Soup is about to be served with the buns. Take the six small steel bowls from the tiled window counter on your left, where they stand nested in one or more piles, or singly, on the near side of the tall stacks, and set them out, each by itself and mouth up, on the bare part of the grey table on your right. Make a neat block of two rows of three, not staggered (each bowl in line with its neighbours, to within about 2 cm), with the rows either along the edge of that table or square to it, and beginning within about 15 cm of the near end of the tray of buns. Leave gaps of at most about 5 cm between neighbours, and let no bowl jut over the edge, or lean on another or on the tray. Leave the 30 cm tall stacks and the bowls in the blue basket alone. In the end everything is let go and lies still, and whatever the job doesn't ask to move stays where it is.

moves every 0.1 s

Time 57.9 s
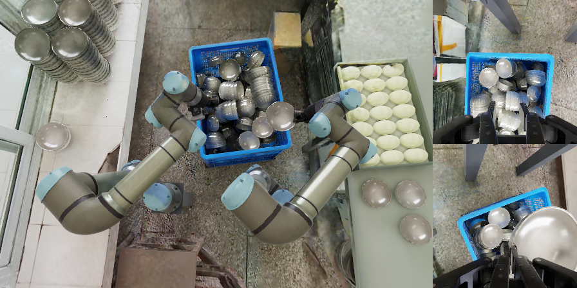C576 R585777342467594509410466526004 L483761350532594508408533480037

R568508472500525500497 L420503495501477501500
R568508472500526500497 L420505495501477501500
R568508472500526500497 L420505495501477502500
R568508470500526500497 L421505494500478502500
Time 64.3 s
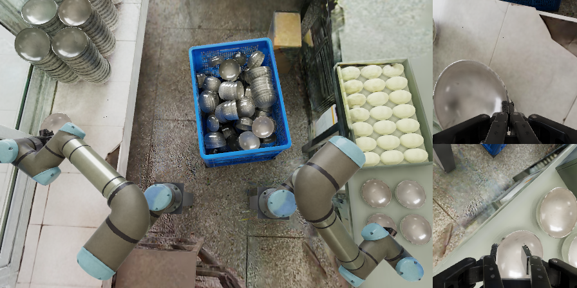C576 R671805218523594526563465570036 L318767316490594532529534410002

R480479564499475500500 L574501520500523500498
R479480566500474500500 L575502521500523500498
R480481568500474500500 L575503523500524500498
R480482568500474500500 L575503524500523500498
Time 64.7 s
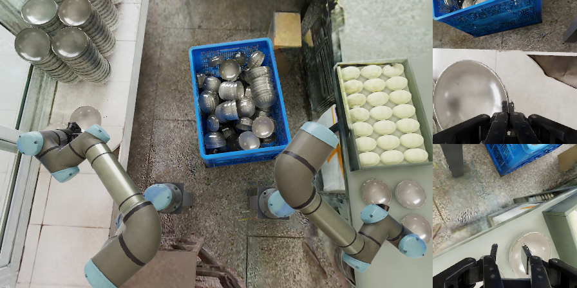C576 R664798241514594532538465586036 L345768324499594534502534406002

R480483568500474500500 L574503524500523500498
R479483568500473500500 L575503524500523500498
R477482566500474499500 L575503522499523500498
R474481566499474499500 L576503522499523500498
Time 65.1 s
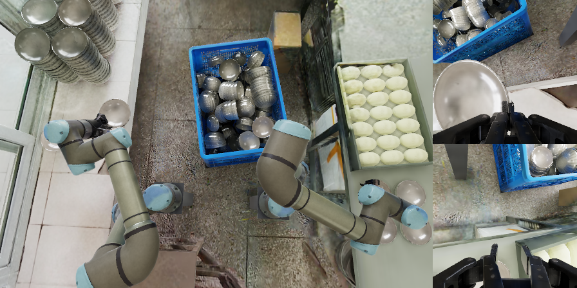C576 R655790269502594535503465594036 L375768334510594532471534411002

R470481563500474500500 L576503520499523500498
R467481562499474500500 L576504519500523500498
R463481559500474500500 L576504516500522500498
R460481558499474500500 L576503515500522500498
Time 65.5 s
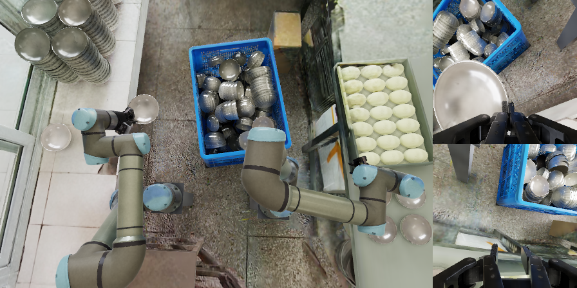C576 R644785289492594533476466591036 L400769341518594529449534421002

R456481555500473500500 L576503514500522500498
R454481553500473500500 L576503513500522500498
R450481549500474499500 L577503511500522500498
R448481547500474500500 L577503510499522500498
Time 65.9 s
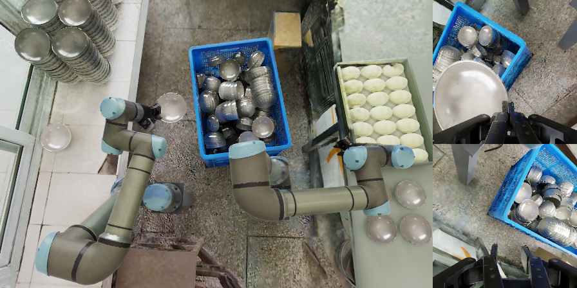C576 R628778309481594528447466578036 L428770346526594522429534438002

R444481543500474500500 L577503509500521500498
R443482542500473500500 L577502508500521500498
R441483538500474499500 L577502506500521500498
R440483537500474499500 L577502506500521500498
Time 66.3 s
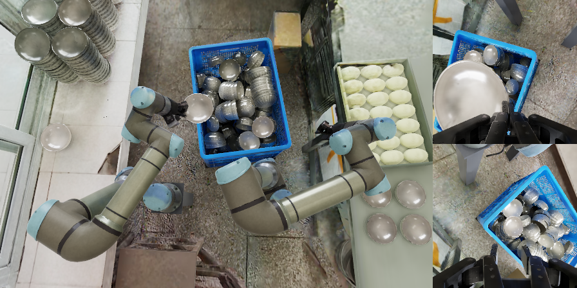C576 R604770326472594519422466553036 L459771349531594513414534462002

R439483534500474500500 L578502505500521500498
R439483535499474500500 L578502505500521500498
R438484534499474500500 L578502505500521500498
R438486534500474500500 L577502506500520500498
